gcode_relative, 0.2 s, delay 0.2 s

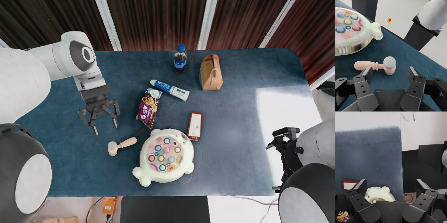R 335 -251 310, 0 1 -100, -100 3 0, 85. L 484 240 121, -72 -24 -65, -52 80 28, 62. Camera 263 -7 767, 42 3 -91, 4 -100 -1

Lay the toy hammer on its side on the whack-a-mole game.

T2 G91 G1 X0.0 Y-0.5 Z-1.5 A-0.4 B0.3 C-0.2 S62.0
